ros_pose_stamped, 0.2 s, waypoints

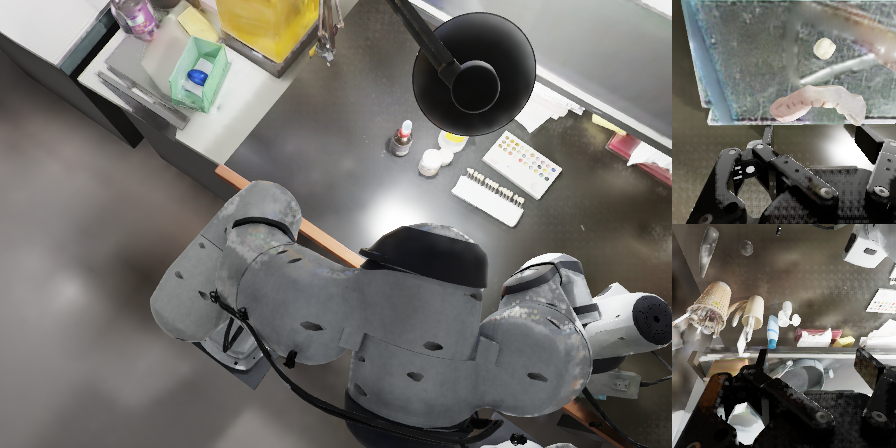R 349 -358 578, 48 -1 -88, 0 100 -1, 88. L 268 -227 184, 0 1 -100, -48 88 1, 84. Camera -41 91 1206, 24 17 -96, 57 -82 0
right_pose: {position: {x: 0.3485, y: -0.3582, z: 0.5785}, orientation: {x: -0.003, y: 0.969, z: -0.005, w: 0.247}}
right_gripper: {position: 0.0875}
left_pose: {position: {x: 0.2681, y: -0.2267, z: 0.1844}, orientation: {x: -0.249, y: 0.968, z: 0.003, w: 0.002}}
left_gripper: {position: 0.0841}

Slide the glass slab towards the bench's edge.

left_pose: {position: {x: 0.2579, y: -0.2335, z: 0.1844}, orientation: {x: -0.242, y: 0.970, z: 0.003, w: 0.002}}
left_gripper: {position: 0.0836}
